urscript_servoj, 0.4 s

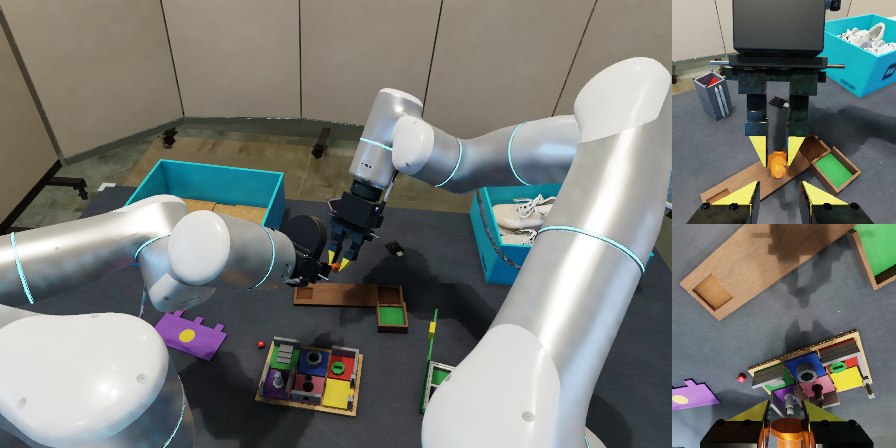R joints -135 41 -5 89 -20 15 140, 707 19 182, -49 29 -82, -51 -86 0, 21. L joints 89 79 10 132 120 48 -126, 652 52 230, 64 -38 -67, -51 -86 0, 27. Camera 15 -3 911, 75 3 -66, 7 -100 4
servoj([-2.3587, 0.7231, -0.0955, 1.5575, -0.3427, 0.2605, 2.4348]) # right
rq_move(192) # right
servoj([1.5535, 1.3719, 0.1711, 2.3091, 2.1030, 0.8316, -2.1909]) # left
rq_move(175) # left

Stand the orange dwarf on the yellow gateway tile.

rq_move(222) # right
servoj([1.5137, 1.2866, 0.2047, 2.2383, 2.1528, 0.8240, -2.2172]) # left
rq_move(171) # left
